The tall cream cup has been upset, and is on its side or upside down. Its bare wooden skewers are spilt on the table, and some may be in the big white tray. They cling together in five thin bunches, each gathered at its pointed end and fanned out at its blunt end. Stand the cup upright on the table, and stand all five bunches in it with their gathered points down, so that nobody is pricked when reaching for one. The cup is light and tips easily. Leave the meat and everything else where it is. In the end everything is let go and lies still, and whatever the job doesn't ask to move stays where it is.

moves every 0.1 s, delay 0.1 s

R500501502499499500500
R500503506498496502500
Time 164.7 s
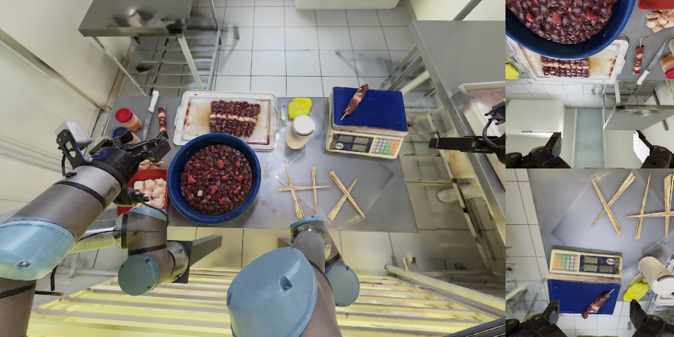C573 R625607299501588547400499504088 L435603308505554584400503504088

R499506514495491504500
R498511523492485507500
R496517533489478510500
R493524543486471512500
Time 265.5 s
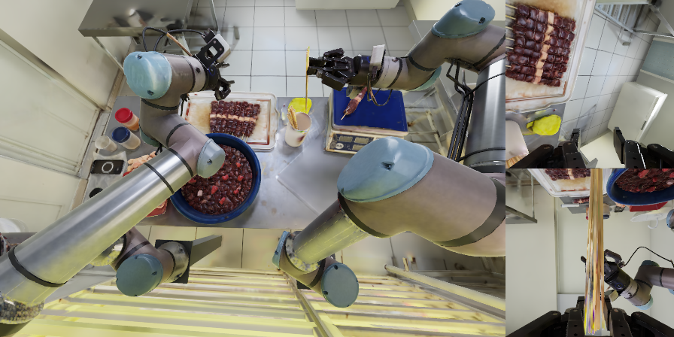C573 R541600356401498512488495401026 L483616367537564567477436574044

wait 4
R502512502
R507543505
R512585508
R515625506
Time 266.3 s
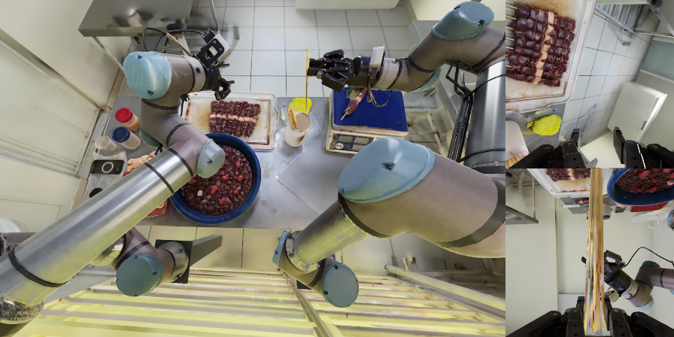C573 R542603356401498513488495401026 L483616367537564567477436574044

R512609504
R509622497
R505618490
R503603488
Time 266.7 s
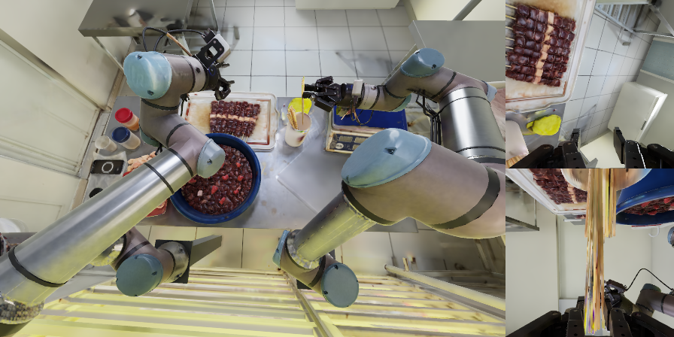C573 R545630358401498512488495401026 L483616367537564567477436574044

R501576489
R500548492
R500526495
R499514498
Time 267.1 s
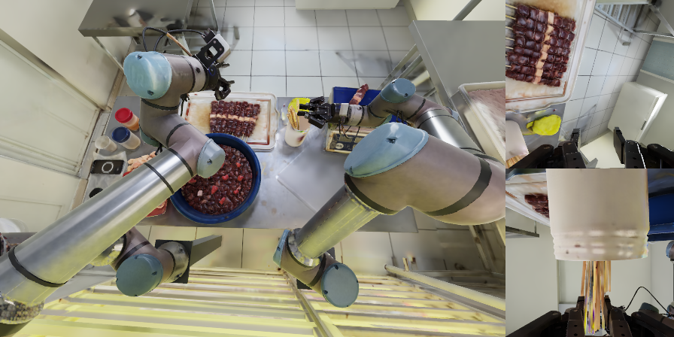C573 R546649355401498512488495401026 L483616367537564567477436574044

R500507499
R500504500
hold
hold
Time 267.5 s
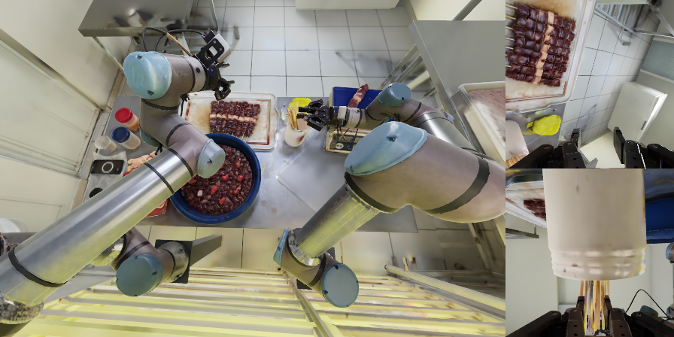C573 R546652355401498512488495401026 L483616367537564567477436574044

hold
R500498500
R500498500
R500498500
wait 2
R500499500501500500514
R501499500501500499513
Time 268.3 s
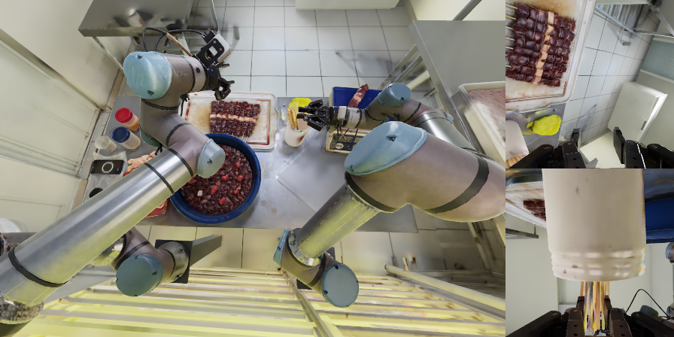C573 R546652355401498512488495401026 L483616367537564567477436574044

R502499500501500499513
R503500500500500500513
R515485498500500500513
R527471497
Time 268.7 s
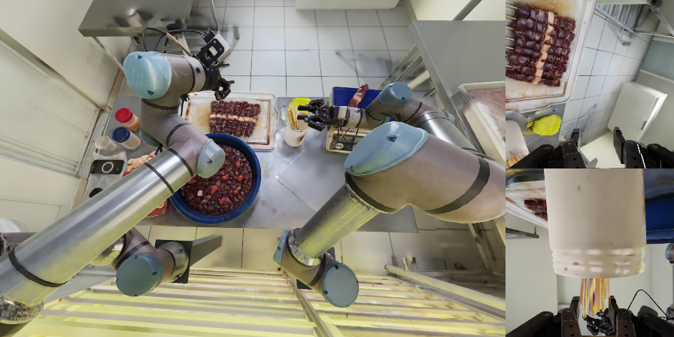C573 R546652355401498512488496401039 L483616367537564567477436574044

R537451496500500500505
R543437495500500500505
R535448496500500500505
R524462496500500500505
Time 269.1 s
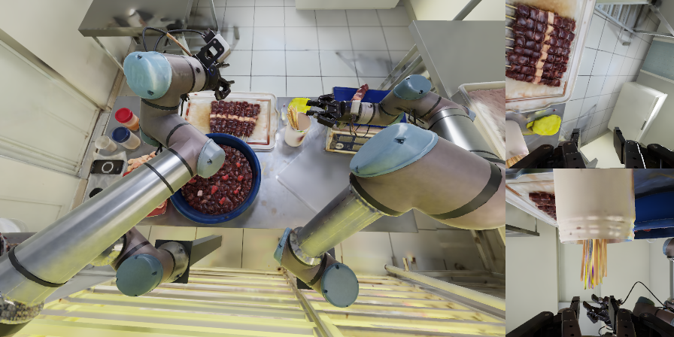C573 R554642354401498512488496401041 L483616367537564567477436574044

R514478498
R507489499
R503495499
R501498500
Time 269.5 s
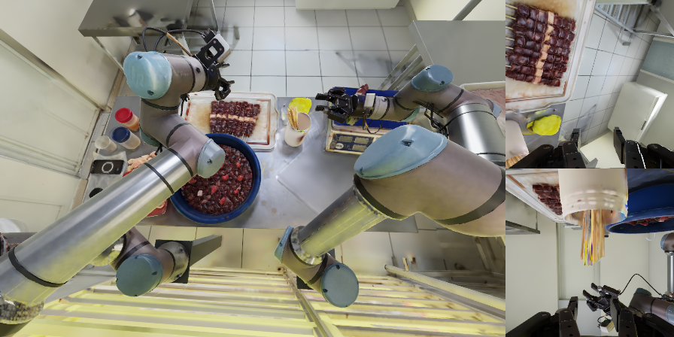C573 R558635353401498512488496401044 L483616367537564567477436574044

hold
hold
hold
hold
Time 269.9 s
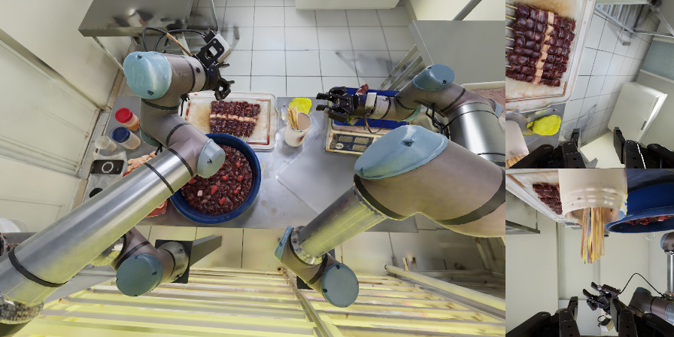C573 R558634353401498512488496401044 L483616367537564567477436574044

hold
hold
hold
hold
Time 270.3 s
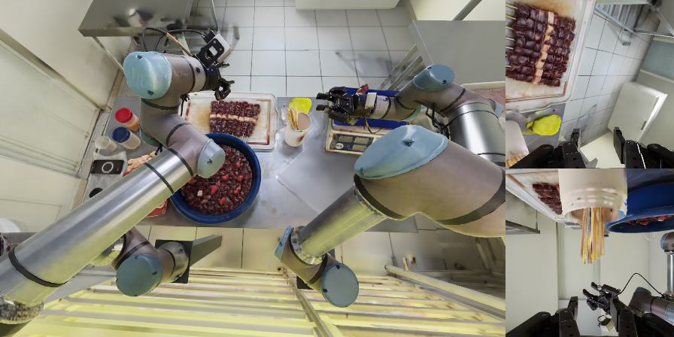C573 R558634353401498512488496401044 L483616367537564567477436574044

hold
hold
hold
hold
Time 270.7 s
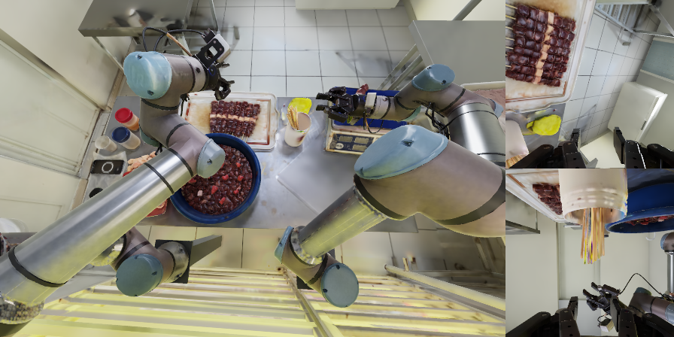C573 R558634353401498512488496401044 L483616367537564567477436574044

hold
hold
hold
hold
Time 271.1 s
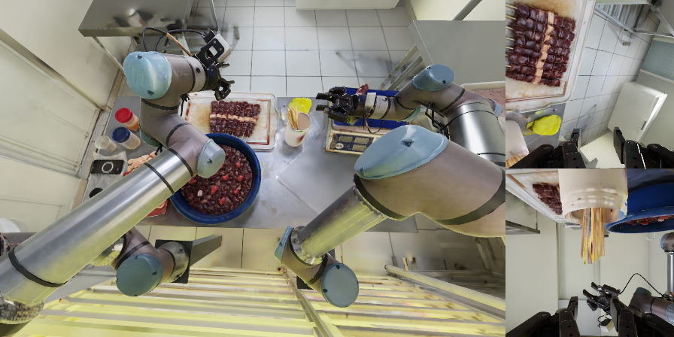C573 R558634353401498512488496401044 L483616367537564567477436574044

done
